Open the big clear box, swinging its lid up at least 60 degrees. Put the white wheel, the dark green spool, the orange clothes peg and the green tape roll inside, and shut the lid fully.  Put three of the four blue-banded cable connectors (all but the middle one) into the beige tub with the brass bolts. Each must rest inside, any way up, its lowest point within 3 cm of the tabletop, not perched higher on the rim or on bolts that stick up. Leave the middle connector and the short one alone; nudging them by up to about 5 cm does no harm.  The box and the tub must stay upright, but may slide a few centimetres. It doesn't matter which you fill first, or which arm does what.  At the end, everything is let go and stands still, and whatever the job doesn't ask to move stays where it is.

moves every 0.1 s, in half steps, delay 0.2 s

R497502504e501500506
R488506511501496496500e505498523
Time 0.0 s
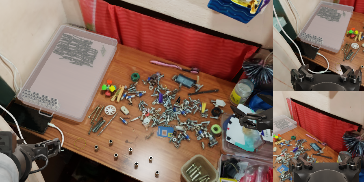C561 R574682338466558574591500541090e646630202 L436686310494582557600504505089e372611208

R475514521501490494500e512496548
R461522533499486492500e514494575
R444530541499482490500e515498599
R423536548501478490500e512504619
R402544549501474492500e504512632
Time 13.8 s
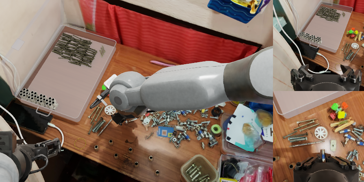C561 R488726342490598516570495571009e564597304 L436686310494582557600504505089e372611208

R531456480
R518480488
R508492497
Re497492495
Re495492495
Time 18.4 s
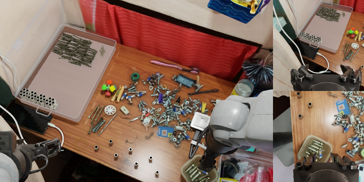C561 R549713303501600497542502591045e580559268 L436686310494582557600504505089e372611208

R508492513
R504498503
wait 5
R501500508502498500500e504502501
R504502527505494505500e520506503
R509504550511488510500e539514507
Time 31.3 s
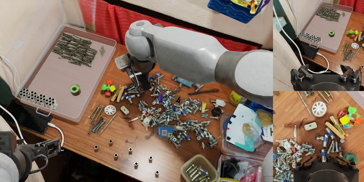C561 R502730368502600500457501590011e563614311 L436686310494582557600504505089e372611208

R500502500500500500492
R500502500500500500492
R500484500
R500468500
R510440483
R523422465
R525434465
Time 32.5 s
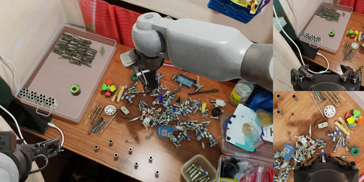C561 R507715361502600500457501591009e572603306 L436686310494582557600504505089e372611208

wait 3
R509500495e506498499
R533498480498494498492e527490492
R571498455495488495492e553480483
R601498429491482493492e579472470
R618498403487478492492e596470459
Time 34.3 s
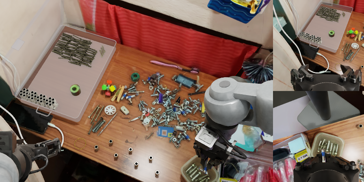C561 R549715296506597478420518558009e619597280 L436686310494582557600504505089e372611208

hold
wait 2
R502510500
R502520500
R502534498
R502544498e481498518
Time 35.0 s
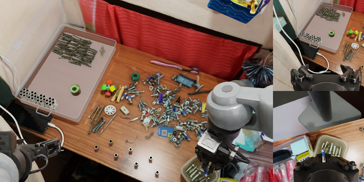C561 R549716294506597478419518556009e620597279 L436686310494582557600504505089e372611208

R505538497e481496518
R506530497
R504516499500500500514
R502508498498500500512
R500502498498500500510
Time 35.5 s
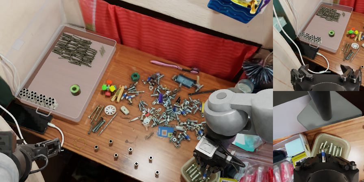C561 R549723294506597478419518557010e617598282 L436686310494582557600504505089e372611208

hold
hold
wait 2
R498490500
R500478500
R502452502
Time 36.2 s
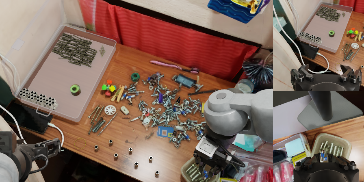C561 R550724294506597477420519556020e617598282 L436686310494582557600504505089e372611208

R504430503
R511424506e521462448
R522426505e522460442
R524446505
R516464504
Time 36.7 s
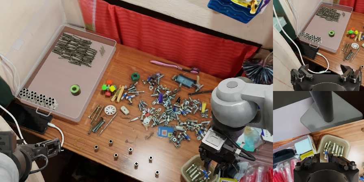C561 R552710293506597476419519556020e620593276 L436686310494582557600504505089e372611208

R506484501e500480482
R500496500e493482491
hold
hold
hold
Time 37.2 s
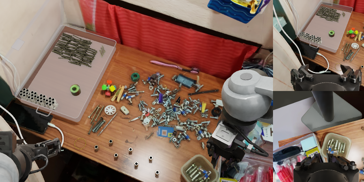C561 R554704294506597477420519556020e622589270 L436686310494582557600504505089e372610209

hold
L495500507500498500500e501496506
L485502524500492502500e506484527
L473504551501482506500e514468556
L465508576503474508500e524460588
L473514593503472508500e535462614
L487524607503470508500e548474636
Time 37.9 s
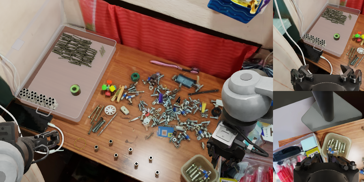C561 R555704294506597477420519556020e622588269 L432687317487581557599506513089e375607217

L515536613503468506500e564492654
L546552609504466501500e579514664
L578568597505468497500e591538660
L606586579501470492500e602560651
L630598552498470488500e609578636
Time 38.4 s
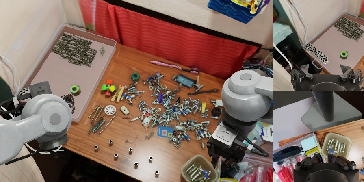C561 R555704294506597477420519556020e622588269 L436695344468578553591509541089e390604252

L640600527496470485500e610588612
L641598503492474485500e605588587
L625586487492476485500e590580563
L597564483494482487500e569562540
L558538486495488493500e541538522
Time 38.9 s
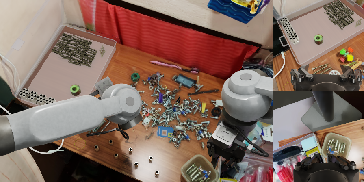C561 R555704294506597477420519556020e622588269 L469719351464584542578502562089e415621281

L523514495496494497500e517516508
L504502503
L500498502
hold
hold
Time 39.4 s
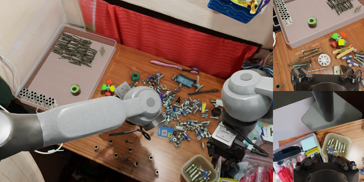C561 R555704294506597477420519556020e622588269 L479726349465586537574501568089e424629286

L500500500500500500460
L500500500500500500460
L500500500500500500467
L500500500500500500487
hold
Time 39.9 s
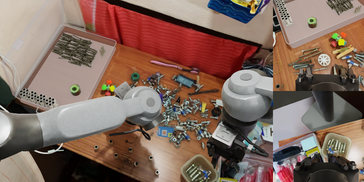C561 R555704294506597477420519556020e622588269 L479726349465586537574501568055e424629286

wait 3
L497502504
L495504505
L493506507
L493506509e488528496
L491506509e488530496
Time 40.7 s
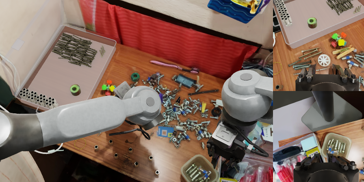C561 R555704294506597477420519556020e622588269 L479726350465586537574501568047e424630286

L495508505
L495506507
L495506507
L495508505
L493508505
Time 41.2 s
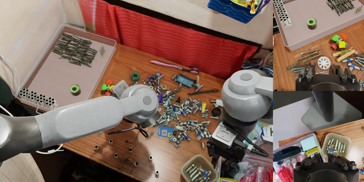C561 R555704294506597477420519556020e622588269 L477728352465586537574501568047e423634286

L494510503
L493510505
L493512505
L494510503
L496510501
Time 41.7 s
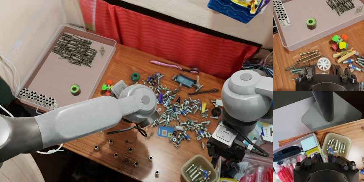C561 R555704294506597477420519556020e622588269 L477729353466586537574500568047e422635286

L495508503
L495510503
L496510501
L496510499
L496510499
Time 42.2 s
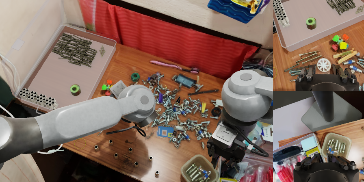C561 R555704294506597477420519556020e622588269 L476731353466586537573500568047e422636286

L496510497
L496512497
L497516495
L500500500
hold
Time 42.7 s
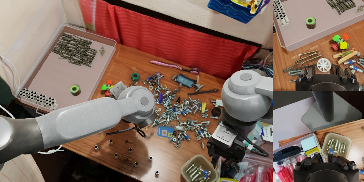C561 R555704294506597477420519556020e622588269 L476732354466586537574500568047e423636286

L500500500
hold
L500500500502500500460
L500500500502500500460
L500500498500500500461
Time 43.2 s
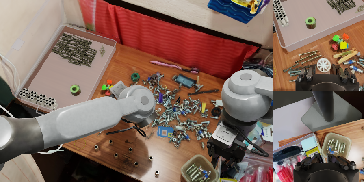C561 R555704294506597477420519556020e622588269 L476732354465586537573500568043e423636286

L498500500500500500461
L498500500500500500461
L498488500
L498476500
L490450511
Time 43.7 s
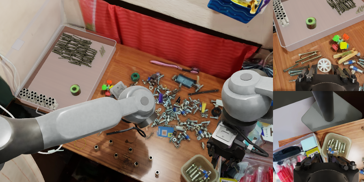C561 R555704294506597477420519556020e622588269 L476731353465586537573500568039e422635286

L483432520
L473428537
L465438548
L466458540e485494492
L476470527e489502494
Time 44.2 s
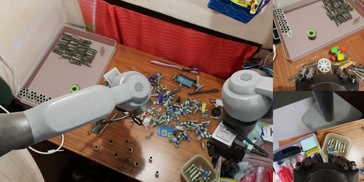C561 R555704294506597477420519556020e622588269 L472719358466586537574501567039e420630285

L493490509
L497498504
hold
hold
hold
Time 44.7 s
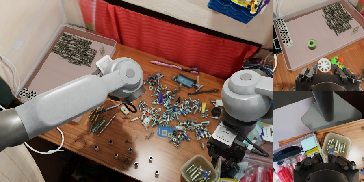C561 R555704294506597477420519556020e622588269 L468714362465586537573500568039e418629284

hold
L496500512502504500490e496500497
L484502540506514501490e491498495
L466506572508524503490e485498492
L450510588507532505490e479496489
L443514589506538503490e476494487
L438520572502540502490e474492484
L435524550495536503490e476494485
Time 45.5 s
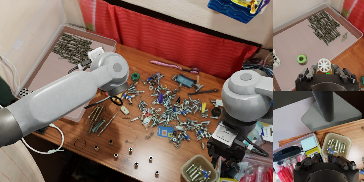C561 R555704294506597477420519556020e622588269 L463715377474584549587498550039e415629282

L440528528492530503490e482496487
L450524513490522501490e485496490
L465514503492512501490e491496493
L483504504e496498497
L496500501
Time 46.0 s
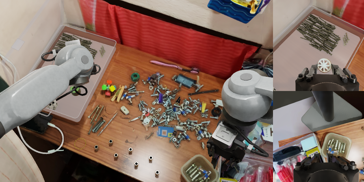C561 R555704294506597477420519556020e622588269 L451722386488586549597500523039e410628279

hold
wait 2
L500516500
L500532500
L498544498
L498542498
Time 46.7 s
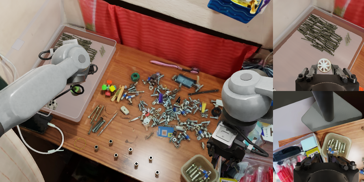C561 R555704294506597477420519556020e622588269 L450723386488586549598501522039e410628279

L498524500500500500514
L500508500500500500512e504494503
L499500504502500500510e504490503
L499498504
hold
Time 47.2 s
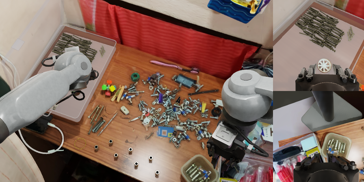C561 R555704294506597477420519556020e622588269 L450730386489587549598501522049e411631280

hold
hold
L502486500
L502474500
L512448489500500500484
L523430479500500498484
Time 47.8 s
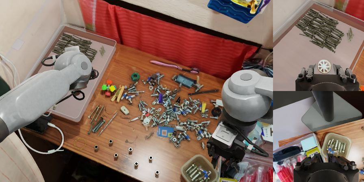C561 R555704294506597477420519556020e622588269 L450728386488586549598501522050e411629280

L547424466500502498489
L555432453
L561438450
L557440451
L543456466
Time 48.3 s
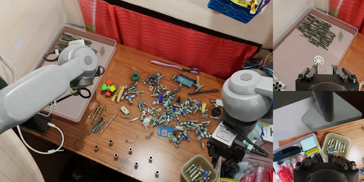C561 R555704294506597477420519556020e622588269 L457713378488586549597501522035e408621277

L527470477e491508495
L512486489e492516497
L509498495
hold
hold
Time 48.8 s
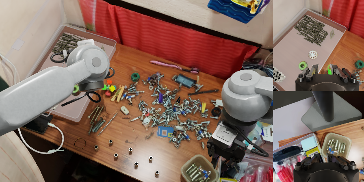C561 R555704294506597477420519556020e622588269 L465705372488586549598501522035e407619276

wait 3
L506504501500504500500e502498500
L524514503502518502500e508492503
L542532502501538508500e517484508
L554548487496552512500e525478511
L551562469492556513500e529474512
L537568451486554514500e529472510
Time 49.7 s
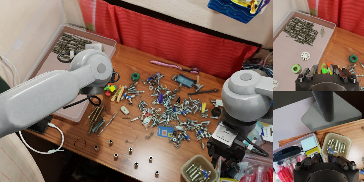C561 R555704294506597477420519556020e622588269 L472709372496586551600503502035e409617277

L521568438480548515500e527474510
L504554444482536514500e523478507
L495534463489520509500e514486504
L494514483495506503500e506492501
L498502498
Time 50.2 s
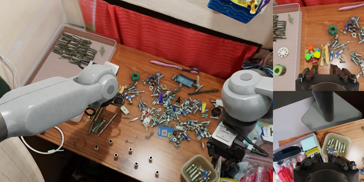C561 R555704294506597477420519556020e622588269 L480724359506592539591510461035e415612279

hold
hold
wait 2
L504510513
L509520523
L505526519e536496517
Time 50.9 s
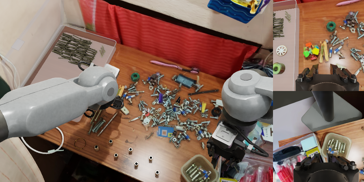C561 R555704294506597477420519556020e622588269 L480725358506593537591511459035e417611280

L500524512e535486513
L492516511
L495512509
L497510506
L500508502e516490504
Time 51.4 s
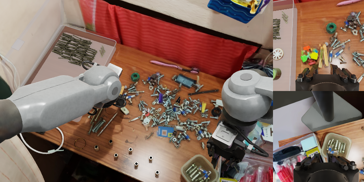C561 R555704294506597477420519556020e622588269 L481730361506593537591511459035e423611283

L498504502500500500465e514488502
L496500501500500502465
L496500501500500502473
L498500502500500500473
L498500502500500500473
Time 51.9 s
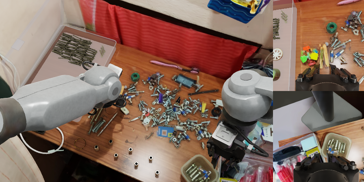C561 R555704294506597477420519556020e622588269 L481732362506593537591511459027e424609283

L500486500
L502474498
L506444499
L510420497
L482412514e500436474
L452422524e496440471
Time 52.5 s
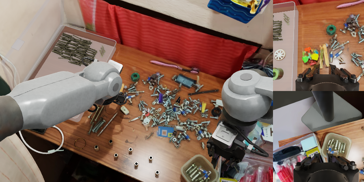C561 R555704294506597477420519556020e622588269 L481724361506593537591511459027e424605282

L427434530
L429438533
L448456525
L461468519
L481488505
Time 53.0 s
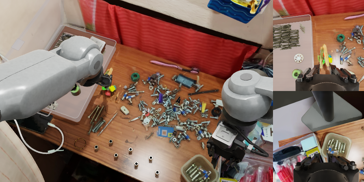C561 R555704294506597477420519556020e622588269 L471707366507593537591510459027e423593276

L491494505
L498500500
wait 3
L497502506502498500490e498504502
L495508524506490497490e493518507
L490516543511480493490e484536514
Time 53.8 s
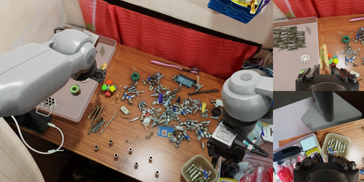C561 R555704294506597477420519556020e622588269 L467704368506593538591511459027e424590275

L478524558513470492490e479554519
L463530562513462492490e475566521
L446540555511454493490e473574521
L430548541509446493490e474578517
L418556521503444494490e474576513
